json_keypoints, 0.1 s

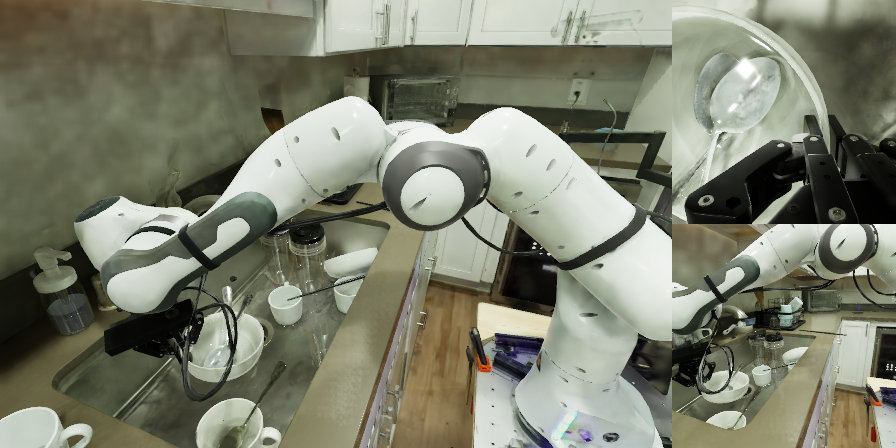R 692 187 -86, -13 -11 -99, 71 68 -17, 10. Camera 232 539 479, 32 -82 -47, -93 -36 0
{"arm": {"points": [707.1, 200.9, 32.3, 681.0, 177.2, -83.3, 702.3, 197.7, -88.5]}}

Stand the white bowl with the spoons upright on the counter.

{"arm": {"points": [705.1, 202.6, 47.3, 680.9, 179.3, -68.4, 695.1, 192.9, -72.3]}}
